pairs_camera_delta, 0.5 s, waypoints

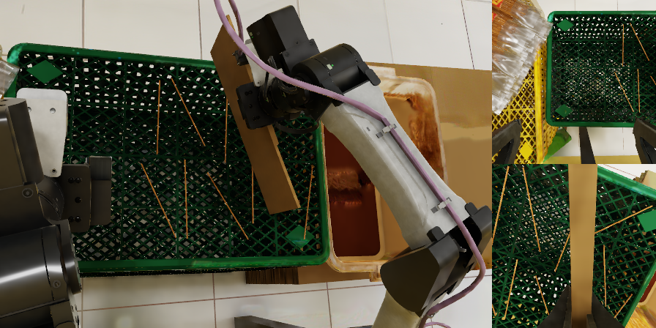R 17 -94 787, -30 2 95, 91 -31 29, 6. L -219 10 511, -28 -26 92, 96 1 29, 90. Camera 862, 29 -23 -93

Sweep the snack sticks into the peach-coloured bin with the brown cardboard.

R: position x=-81 y=+12 z=-31 rotation rx=-8.0 ry=-8.6 rz=+13.5 grip=-6
